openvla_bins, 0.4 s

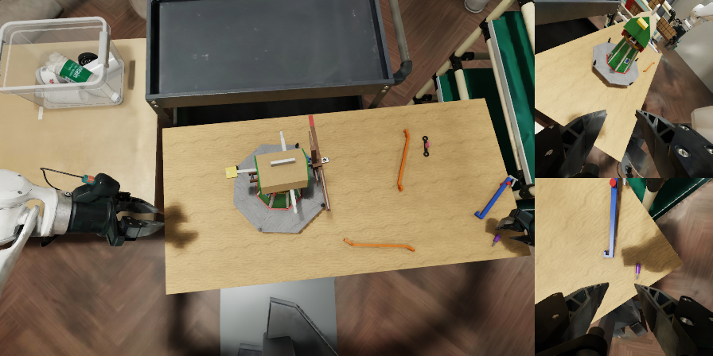R 592 142 763, -11 22 97, 81 59 -4, 39. L -233 83 635, 71 16 69, 51 56 -65, 42. Camera 861, 0 -24 -97

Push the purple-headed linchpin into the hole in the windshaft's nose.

142 132 133 123 138 130 135 128 128 128 128 128 128 146
